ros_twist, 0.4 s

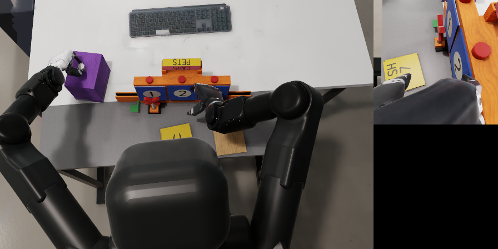R 455 -37 154, 7 62 -78, 99 -11 0, 77, tips -22 72 170, -24 160 175, -27 102 120, -46 104 116, -64 103 111. L 596 338 144, 15 -38 -91, 94 34 1, 22, tips -6 92 164, -5 136 174, 7 100 122, 26 105 118, 44 108 116. Camera 55 -34 1146, 31 1 -95, -2 -100 -2

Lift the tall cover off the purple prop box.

right_twist: {linear: {x: -0.027, y: -0.015, z: -0.002}, angular: {x: -0.02, y: -0.01, z: 0.01}}
right_gripper: {position: 0.074}
right_thumb: {thumb_x: 0.000, thumb_y: 0.000, thumb_z: 0.000}
right_index: {index_x: 0.000, index_y: 0.000, index_z: 0.000}
right_middle: {middle_x: 0.000, middle_y: 0.000, middle_z: 0.000}
right_ring: {ring_x: 0.000, ring_y: 0.000, ring_z: 0.000}
right_little: {little_x: 0.000, little_y: 0.000, little_z: 0.000}
left_twist: {linear: {x: 0.002, y: 0.000, z: 0.023}, angular: {x: -0.02, y: 0.00, z: 0.00}}
left_gripper: {position: 0.000}
left_thumb: {thumb_x: 0.000, thumb_y: 0.000, thumb_z: 0.000}
left_index: {index_x: 0.000, index_y: 0.000, index_z: 0.000}
left_middle: {middle_x: 0.000, middle_y: 0.000, middle_z: 0.000}
left_ring: {ring_x: 0.000, ring_y: 0.000, ring_z: 0.000}
left_little: {little_x: 0.000, little_y: 0.000, little_z: 0.000}
